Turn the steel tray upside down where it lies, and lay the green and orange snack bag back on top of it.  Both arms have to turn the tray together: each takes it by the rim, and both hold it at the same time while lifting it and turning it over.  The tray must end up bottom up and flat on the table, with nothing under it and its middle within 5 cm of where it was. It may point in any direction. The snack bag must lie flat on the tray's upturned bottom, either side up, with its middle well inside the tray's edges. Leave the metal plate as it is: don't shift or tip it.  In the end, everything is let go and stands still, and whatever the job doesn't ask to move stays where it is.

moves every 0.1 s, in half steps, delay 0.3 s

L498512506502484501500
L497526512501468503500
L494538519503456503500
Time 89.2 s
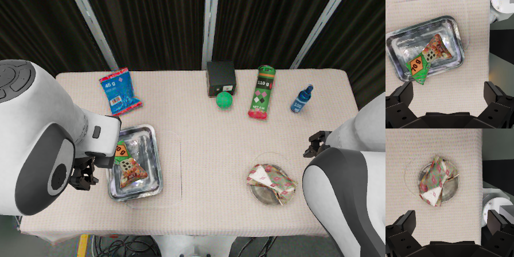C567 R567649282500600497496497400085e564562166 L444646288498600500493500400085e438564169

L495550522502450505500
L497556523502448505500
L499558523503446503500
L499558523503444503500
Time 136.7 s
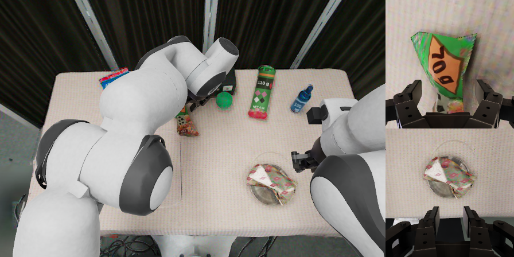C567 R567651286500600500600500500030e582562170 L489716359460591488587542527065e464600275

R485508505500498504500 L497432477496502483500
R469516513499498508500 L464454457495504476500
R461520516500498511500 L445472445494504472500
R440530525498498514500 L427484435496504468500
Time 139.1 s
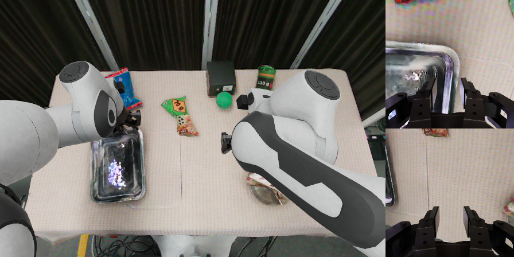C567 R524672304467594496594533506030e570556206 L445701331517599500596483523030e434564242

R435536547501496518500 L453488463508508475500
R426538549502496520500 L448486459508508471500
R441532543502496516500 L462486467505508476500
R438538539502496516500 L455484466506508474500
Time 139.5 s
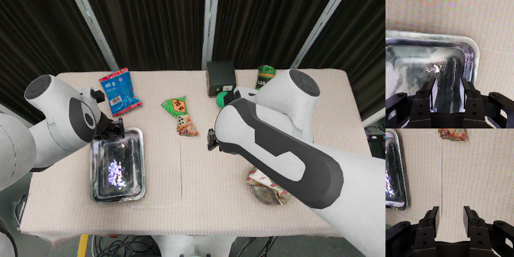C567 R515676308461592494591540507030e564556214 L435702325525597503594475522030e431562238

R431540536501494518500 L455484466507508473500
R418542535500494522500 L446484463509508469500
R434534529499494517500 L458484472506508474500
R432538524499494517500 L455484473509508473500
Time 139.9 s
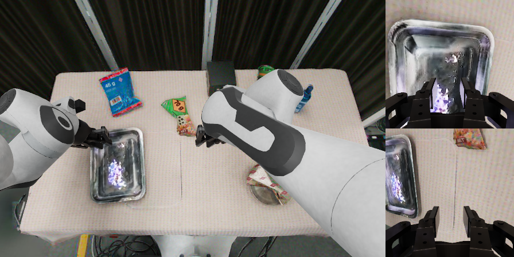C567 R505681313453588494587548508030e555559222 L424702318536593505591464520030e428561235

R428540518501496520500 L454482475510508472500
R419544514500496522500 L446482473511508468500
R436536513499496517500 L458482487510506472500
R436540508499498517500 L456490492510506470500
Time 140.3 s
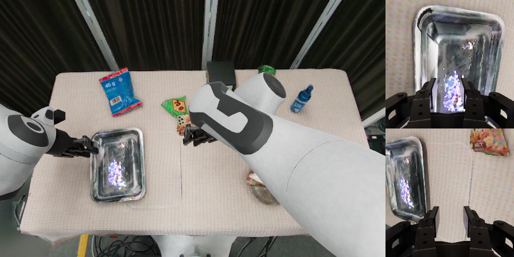C567 R496687315447584492584554509030e548562229 L415702311545589505588455518030e424561233

R432542502501498520500 L458500498511506468500
R424546497500498522500 L454510496513508464500
R420552491500498522500 L465528505514506467500
R418556488500500522500 L481542516513506469500
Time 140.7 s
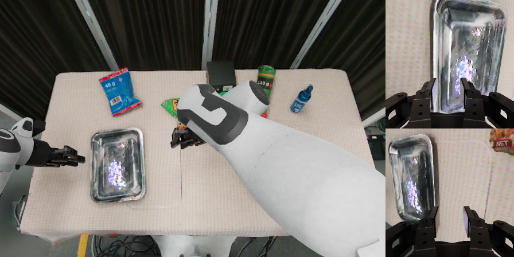C567 R487692315442581491581558510030e542566233 L407701304552585506584448517030e421562232

R423556488502500522500 L498550525511506472500
R445540497502500516500 L508536534511506479500
R455538503503500514500 L511536537511506479500
R461532510504500512500 L511534537510504480500
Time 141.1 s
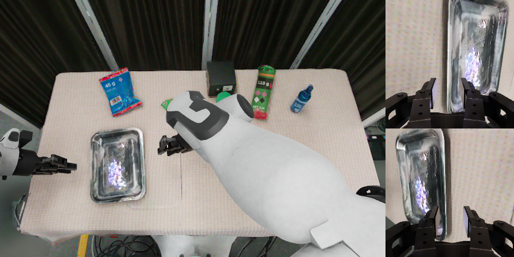C567 R476700311436576489575565509030e537570237 L400704299561579507578439515030e413565234

R463532511504502512500 L511534537512504481500
R470528509504500510500 L509528536511502483500
R476528512505500509500 L505516535511502485500
R479524513503500508500 L501506535512502488500
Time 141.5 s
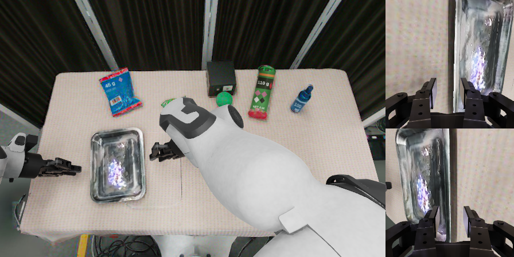C567 R468707308432572488572569508030e532574241 L401712299566575506574434513030e407570239

R483520515504502506500 L499496534511500489500
R485520515504502506500 L500492532511500489500
R485518515506502507500 L500492530511500489500
R486518514506502507500 L500492530511500489500
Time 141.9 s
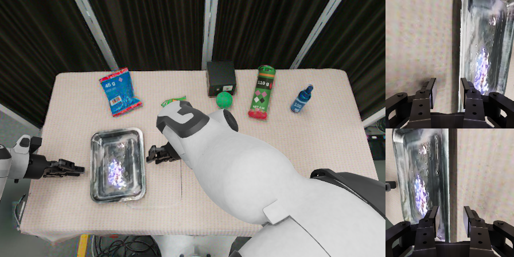C567 R465711308431571488571570508030e530577243 L402716299568573506572431512030e404573241

R486520514506502507500 L500492530511502489500
R489514515505502504500 L503492529510502491500
R491510516505502504500 L503492529510502491500
R493504517505502504500 L503492529510502491500
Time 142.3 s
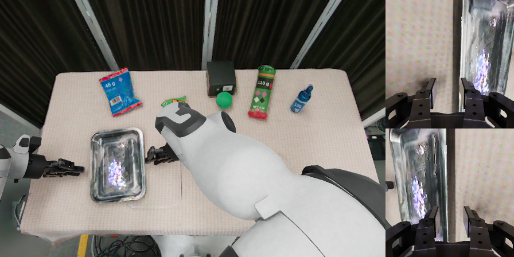C567 R463714307430571488570571508030e529579245 L402716299568573506572431512030e403573241

R495500517505502504500 L503492529510502491500
R496500516505502504500 L503492529510502491500
R497500514505502504500 L502494527508500490500
R497500514505502504500 L503498519506500492500
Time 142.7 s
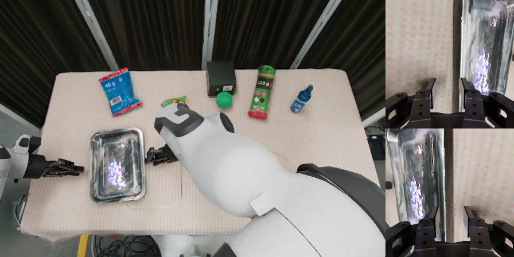C567 R463715307430571488570571508030e528580245 L402716299568573507572431512030e403573242

R497502514505502504500 L502500512502500494500
R497502514505502504500 L502500505
R497502514505502504500 L503498503
R497500514505502504500 L503498503
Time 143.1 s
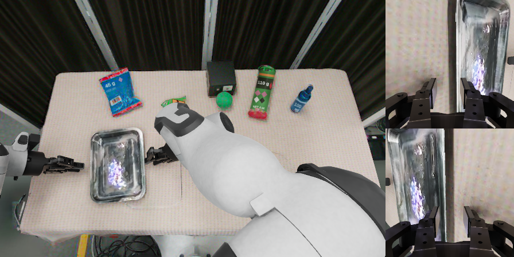C567 R463715308430571488570571508030e528580245 L402715302570570509570429509030e403574242

R495500513505502504500 L503498503
R495500511505502504500 L503498503
R496502509 L503498503
R496502509 L503498503
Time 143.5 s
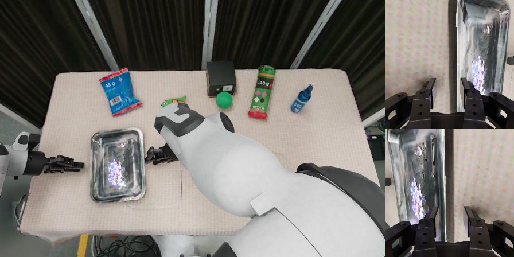C567 R463715308430571488570571508030e528580246 L402715303571570509569429509030e402574243

R499502508
R498502510
R498500510
R496500509
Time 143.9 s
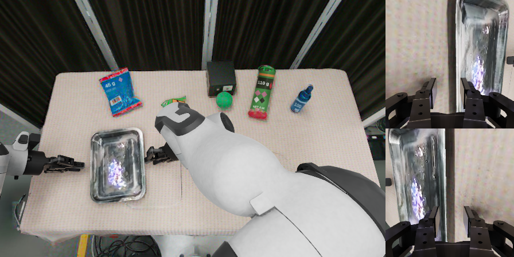C567 R462715308430570488570571509030e528580246 L402715303571570509569428509030e402574242

R497500507
R497500507
R497500507
R499500508
R499500508
R499502508
R500502506
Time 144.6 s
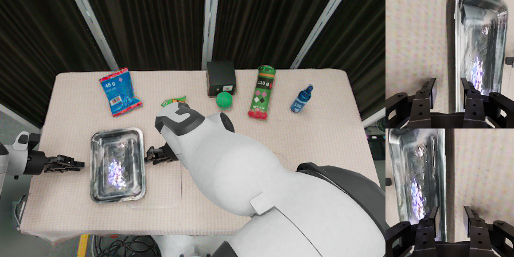C567 R462715308430570489570571509030e528580246 L402715303572569509569428509030e402574242

R498502504
hold
hold
hold
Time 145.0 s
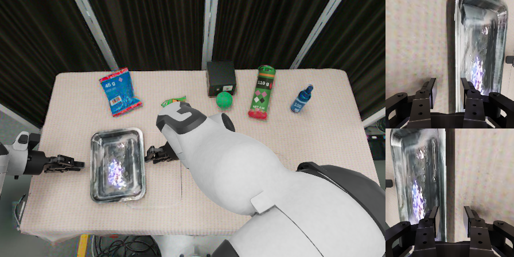C567 R462715309429569490569572509030e528580246 L402715303572569509569428509030e402575242

R491506501 L508504501
R483510499 L517508505
R475510498 L527510507
R468510498 L534512506
R468506498 L535512504
R470504499 L532510500
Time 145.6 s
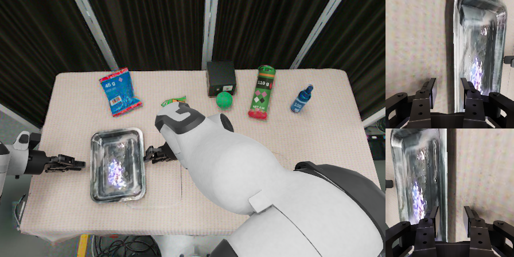C567 R461716309429569490569572509030e527581246 L403715304572569509568427509030e402575243

R475502498 L527510498500502506500
R477502497 L523510497499502508500
R480502496 L521510496499500508500
R480502496 L519510495499500508500
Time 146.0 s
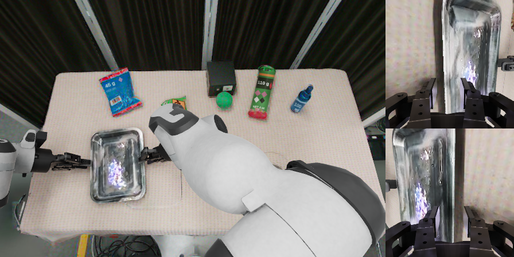C567 R457717309428569490568572510030e526582247 L408715305574567509566426508030e402575244

R482502497 L518508492499500508500
R486500497 L512506492499500508500
R492500499 L508506492501500509500
R494500498497504497500 L503506493501500509500
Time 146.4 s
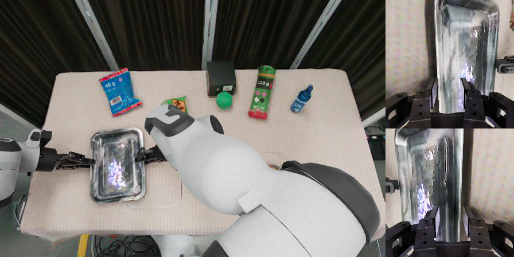C567 R454717309428569490568573511030e525583247 L411716306574567509566425508030e403575244

R496500498497504497500 L501506492501498509500
R496500498497504497500 L501504492499498508500
R497500497496504498500 L501504492499500508500
R497500497 L502504490499500508500
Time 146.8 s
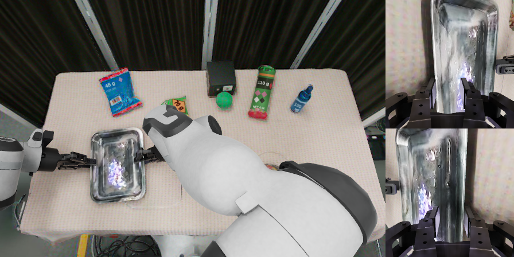C567 R453717309428569490568572511030e525583247 L412716306574566509566425508030e403575244

R497500497 L501504492499500508500
R497500497 L501504492499500508500
R497500497 L501504492499500508500
R497500497 L501504492499500508500
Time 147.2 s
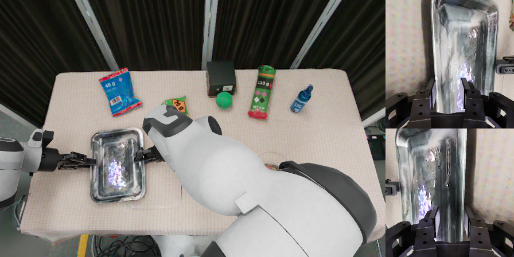C567 R453717309428569491568573511030e525583247 L412716306574566509566425508030e403575244

L501504492499500508500
L502502490499500508500
L501500492500500506500
L500496494
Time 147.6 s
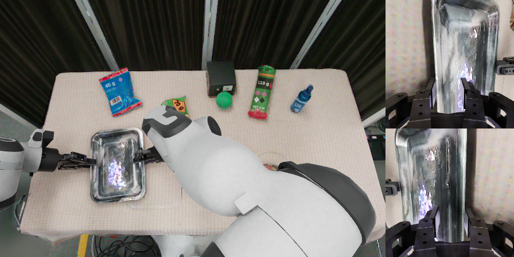C567 R452717308428569491568573509030e524583247 L412716306574567509566426508030e403575244

L500496496
L499496497
L499496497
L499498497
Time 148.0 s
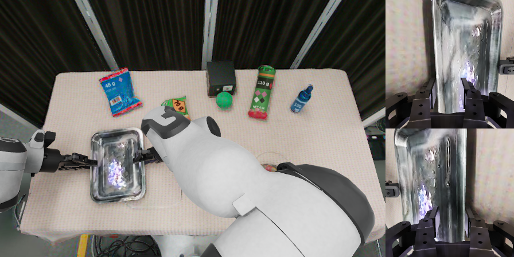C567 R452717308428569491569572509030e524583246 L412717305572569509568427508030e404574244

L499498497
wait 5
R501498498500498500470 L498498499500500500470
R501498498500498500470 L498500499500500500470
R501498498500498500473 L500500500500500500474
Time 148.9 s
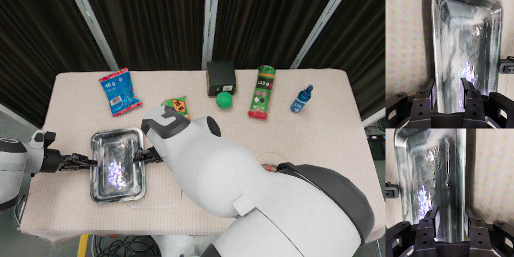C567 R452717308428569491569572509030e524583246 L412717305572569509569428508030e404574244

R495496496500498500482 L509498499499502497483
R490494492500498500490 L515498500500502496491
R490494492500498500490 L517496501500504496492
R490494492500498500490 L517496501500504496492
